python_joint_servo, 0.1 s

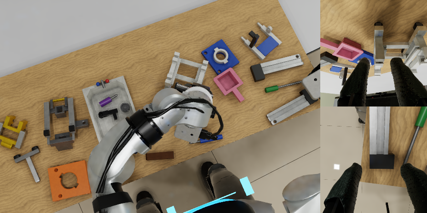R joints -26 -85 45 40 20 -39 81, 198 -357 80, -5 25 -97, 99 11 -3, 50. L joints -89 12 -68 20 48 -53 -65, 294 -96 118, 39 -31 -87, 65 76 2, 25. Camera 85 78 951, 24 -10 -97, -38 -92 0
right.servo_j([-0.455, -1.483, 0.793, 0.702, 0.341, -0.687, 1.416])
right.gripper.move(0.050)
left.servo_j([-1.546, 0.210, -1.180, 0.342, 0.839, -0.933, -1.139])
left.gripper.move(0.025)

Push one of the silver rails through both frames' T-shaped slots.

right.servo_j([-0.465, -1.457, 0.795, 0.744, 0.327, -0.702, 1.407])
left.gripper.move(0.026)
